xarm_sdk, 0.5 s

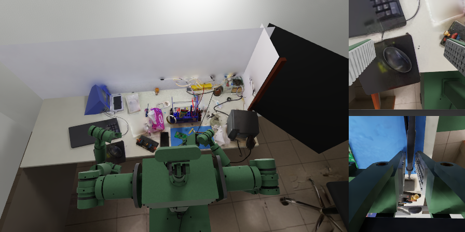R 351 -35 23, 6 57 -82, -100 10 0, 13. L 398 432 198, 31 -1 -95, -2 -100 1, 85. Camera -158 12 1395, 50 -1 -86, -6 -100 -2
right.set_servo_cartesian([351.0, -34.9, 22.9, -179.8, 35.1, -95.5])
right.set_gripper_position(132)
left.set_servo_cartesian([398.2, 432.2, 198.2, 179.7, -18.3, -1.1])
left.set_gripper_position(850)

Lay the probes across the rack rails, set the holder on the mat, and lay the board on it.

right.set_servo_cartesian([350.8, -34.9, 22.6, -179.7, 35.0, -95.5])
right.set_gripper_position(0)
